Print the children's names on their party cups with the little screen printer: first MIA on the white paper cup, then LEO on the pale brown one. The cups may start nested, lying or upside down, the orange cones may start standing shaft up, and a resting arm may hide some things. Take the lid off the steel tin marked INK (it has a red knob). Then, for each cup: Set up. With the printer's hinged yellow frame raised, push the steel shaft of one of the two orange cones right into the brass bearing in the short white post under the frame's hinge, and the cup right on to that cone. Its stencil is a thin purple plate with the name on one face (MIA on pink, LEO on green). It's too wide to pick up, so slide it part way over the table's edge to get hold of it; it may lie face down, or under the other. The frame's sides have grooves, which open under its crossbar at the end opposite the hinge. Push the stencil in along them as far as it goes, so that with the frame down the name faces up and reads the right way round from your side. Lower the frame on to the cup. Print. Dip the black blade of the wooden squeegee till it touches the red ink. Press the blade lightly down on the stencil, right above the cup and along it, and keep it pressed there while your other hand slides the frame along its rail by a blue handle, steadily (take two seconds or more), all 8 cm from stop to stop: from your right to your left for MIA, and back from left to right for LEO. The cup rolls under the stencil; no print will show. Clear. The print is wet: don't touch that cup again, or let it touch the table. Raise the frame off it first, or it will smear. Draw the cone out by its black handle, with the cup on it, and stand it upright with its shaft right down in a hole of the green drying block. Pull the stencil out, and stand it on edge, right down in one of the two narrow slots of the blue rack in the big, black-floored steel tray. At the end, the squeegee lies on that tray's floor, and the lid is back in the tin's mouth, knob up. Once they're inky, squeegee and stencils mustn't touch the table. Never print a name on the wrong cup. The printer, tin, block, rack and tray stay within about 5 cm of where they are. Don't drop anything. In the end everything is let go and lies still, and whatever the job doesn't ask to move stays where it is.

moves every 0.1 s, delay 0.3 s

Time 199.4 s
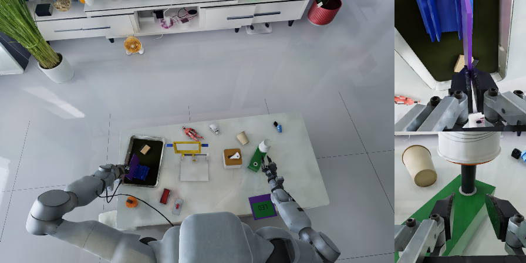C565 R612848365492537593600500508036e631761229 L395833346515587546404502527003e380689263

L500504499500500500522
L500500500500500500518
L500500500500500500505
hold
hold
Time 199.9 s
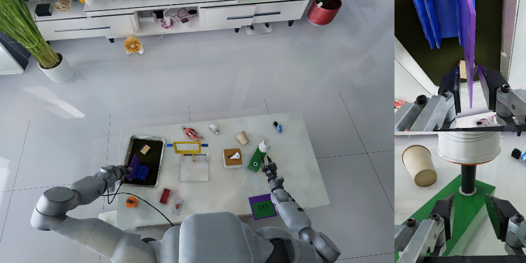C565 R612848365492537593600500508036e631761229 L395837346515587546404502527023e380691265

hold
L498486492
L496472484
L496458481
L498451482
L506463493496504496505e494492462
L512479501492509494505e499498492
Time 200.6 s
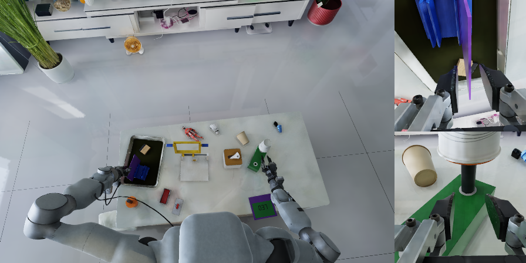C565 R612848365492537593600500508036e631761229 L393830341514588546404502527024e378688259

L514496510494512493508
L517509511495515492505
L516521500497514489506
L512523494500512487500
L509526482502507484505
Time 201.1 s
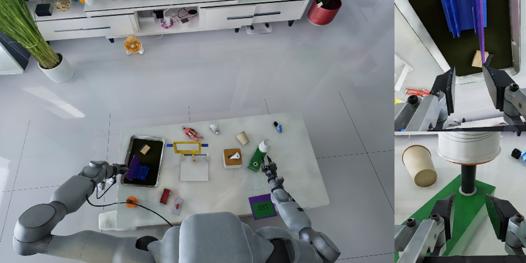C565 R612848365492537593600500508036e631761229 L399819340529589535409514540031e377684251

L508525478503504483500
L505524471504500485505
L504522468505498488500
L503517464506497492500
L502512463507496496500
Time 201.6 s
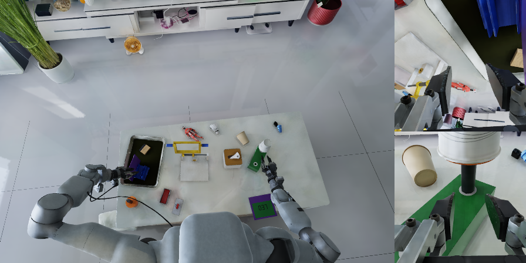C565 R612848365492537593600500508036e631761229 L407828335557576531424534555038e377694259

L500506462508495498500
L499503461508495500500
L494499463509496501505e494510434
L494494466510496502505e500517419
L489492469510496503505
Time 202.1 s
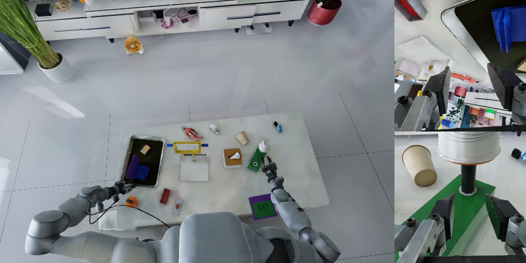C565 R612848365492537593600500508036e631761229 L407835316560565546423532555040e374703241

L489490470510496503500
L487491471510497503500e519519428
L487492468509497503500e522518433
L487491476509496503500
L489490480507498503500
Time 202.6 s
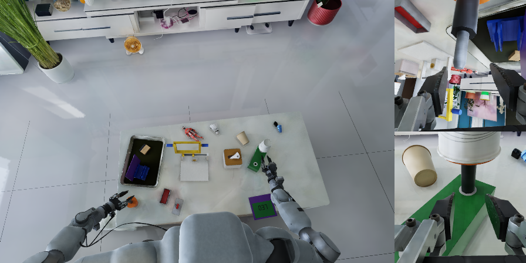C565 R612848365492537593600500508036e631761229 L401832299555560559420518557046e375708210

L490493481505499502500
L495497488503500501500e513509478
L495499490502499501500e514512478
L494496493503499501500
L494496492503500502500
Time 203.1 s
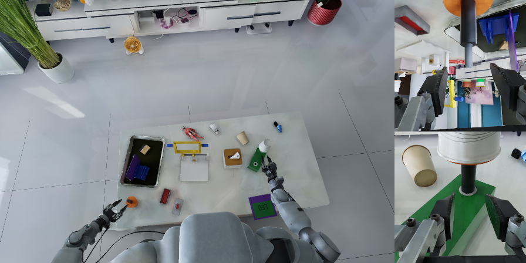C565 R612848365492537593600500508036e631761229 L396828289551555566418509556046e382712190

L495497492502500501500e513510483
L496499492502499501500e516514480
L495498495503498501500
L496497496
L496498494502500501500
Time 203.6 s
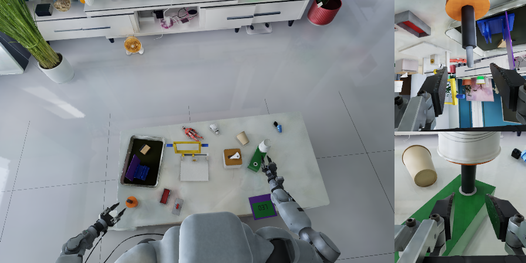C565 R612848365492537593600500508036e631761229 L394827286549553569417505556046e387715183

L498499495e511510489
L500501496e510510490
L499499502
L500499502
hold
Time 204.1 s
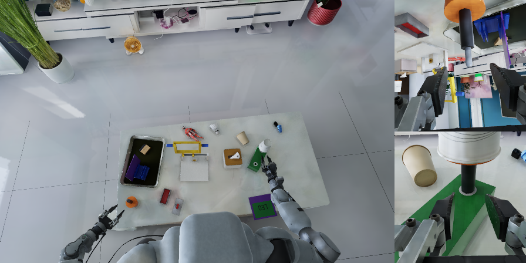C565 R612848365492537593600500508036e631761229 L392826283548552571416502555046e391719178

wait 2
L506507509
L511512516
L511510515
L510508512e503516501
L509508512e505517500
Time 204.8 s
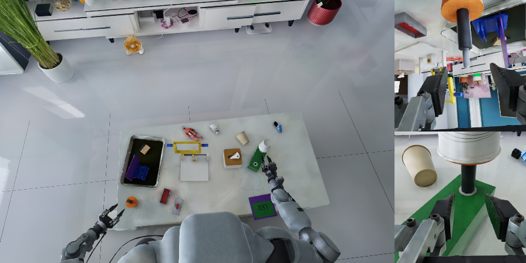C565 R612848365492537593600500508036e631761229 L393828286547552571416502554046e392721178

L508506512
L506504509
L505504506
L504504506e504510500
L504504506e505512499
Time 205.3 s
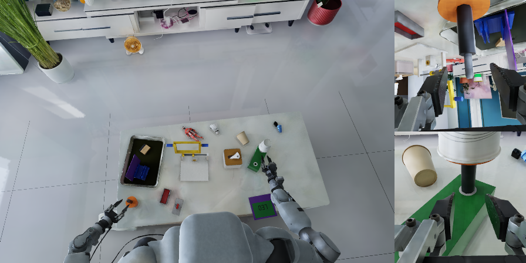C565 R612848365492537593600500508036e631761229 L397832291548551571416502555046e392728179

L504503506
L504504506
L503504504
L502503502499500500460
L501502500499500500460
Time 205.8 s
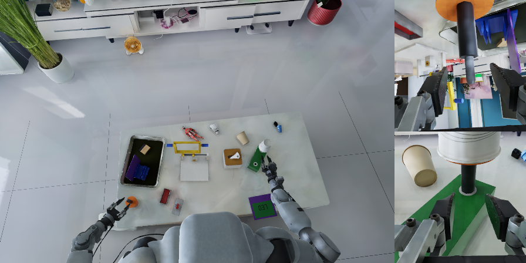C565 R612848365492537593600500508036e631761229 L399833295548551571416502555046e393731180

L501500500500500500465e502503499
L501500500500500500485
L501500500500500500491
L501500500500501500491
L501500500500500500491
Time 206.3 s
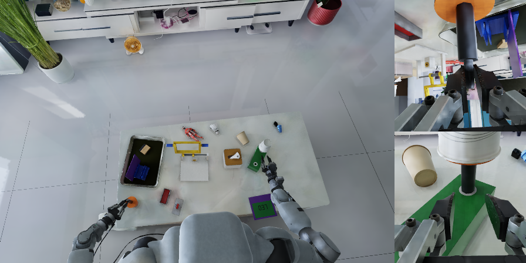C565 R612848365492537593600500508036e631761229 L399834295548552571416502555010e393732180

hold
hold
hold
hold
R489496493500498503500 L501485500
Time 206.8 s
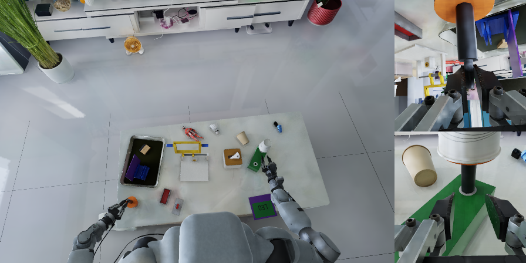C565 R612848365492537593600500508036e631761229 L399834295548552571416502555010e394732180

R479491486499495505500 L501470501
R482493488499496504500 L501474502
R481492487499496505500 L510482508495506498491
R475491483498495506500 L517486514490511496491
R471489480498494507500 L522484523489513496491
R470487481499494507500 L525491522487513496491e466479548
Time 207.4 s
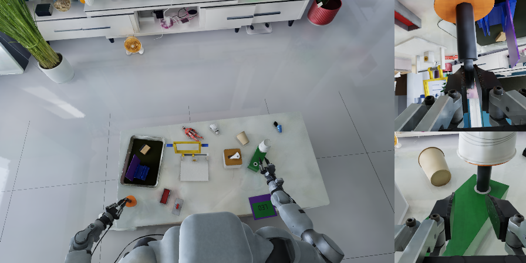C565 R605845361485537592599507513036e633758227 L401827295549554568417506556010e391726181

R471487480499494507505 L528493522487512496491e466477555
R471488480498494507505 L529495520487512496491
R471488480498494507500e503492489 L530496517486511495491
R470487480498494507500e502493488 L529496517487509496491
R471487480498495507500 L529497515488508496491
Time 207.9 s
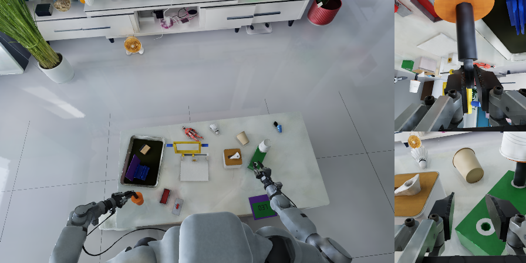C565 R593840352473537589596517522038e636752223 L412822305564562546430523567010e379716200

R471487480498495507500 L529498511488508496491e494461581
R471487481499494507500 L528499507488507498491e501473566
R471487480499494507500 L531499505488505497491
R472487480498494507500 L533496506490505497491
R471487480498494507500 L533495505491505497491
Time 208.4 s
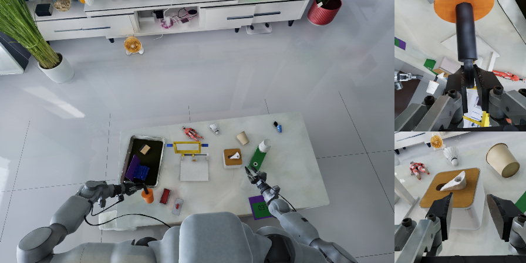C565 R579833343460536584591529531040e638748219 L427819313574563523442543569010e372701235

R472487481498495507500 L534493504492503497491e505498524
R472488480498495507500 L535493503492502498491e505499519
R471488479498494507500e499498492 L536491502493501498491
R471487479498494507500e498499492 L536490501494502498491
R472486480498495508500 L536491499495501498491
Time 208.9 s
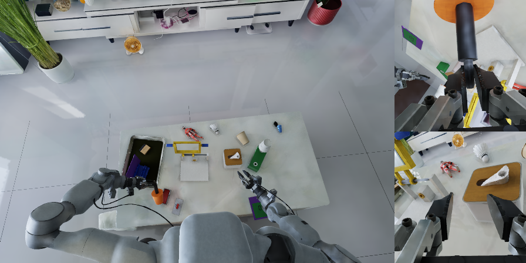C565 R564826333447532578582542539040e640744217 L445817315578562506448558563010e376696254

R472486481498495508500 L536492500495501499491
R471488480497495507505 L536491498495500499491
R471487479497494507505 L536490499496500499491e504500510
R471486479498494507500 L536491498495500499491
R473487480498495507500 L537491499495500499491
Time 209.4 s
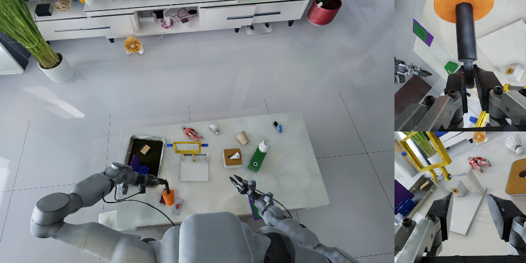C565 R551821324437527572573552544041e640743215 L460813316579561501450564558010e378695261

R472487479498495508500 L536491499495500499491
R471487479497494508500 L536492499495499499491
R472487479497494507500 L535493500495499500491
R472485481498495507500e494506491 L536494500494500500491
R471485480498495507500e493508490 L536494502494500499491e510505521
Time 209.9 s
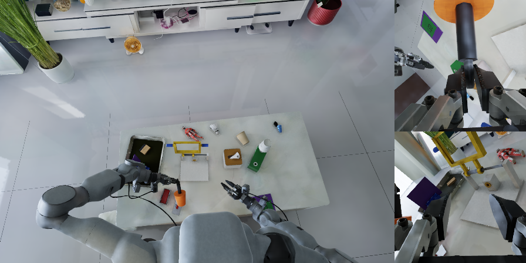C565 R538814314427521565561562549045e639743214 L477809316580561497449569551010e381694269

R472486480498495507500 L535495502494500500491e511507520
R484491488499497505500 L522497501497500500491
R485492489499497504505 L521497500498501500491
R484492488499497504505 L521499501496500500491
R482490487499496505500 L523497500496500500491
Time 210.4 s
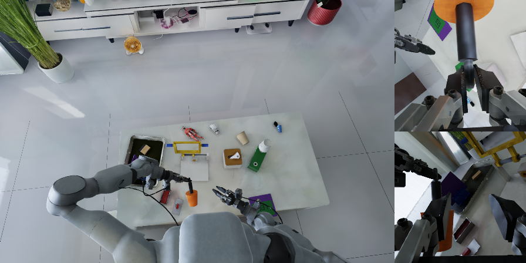C565 R525808305419515557550570552045e637745212 L493807316579560493448574543010e386696278

R489494492499498503500 L512499501
R496497498 L510499499
L512499498498501500491
L513498498
L510499499499501501491
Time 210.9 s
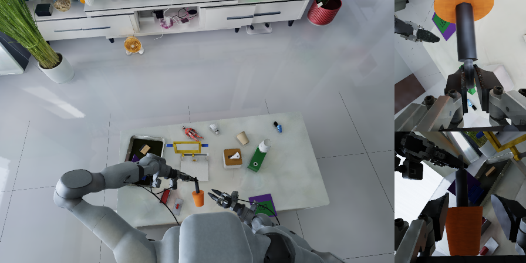C565 R519805301416511553543573553049e636747211 L501806317579561490447575539010e390696284

L508499500
L509498498499500501491
L509498499
L508498499499501500491
L505498500
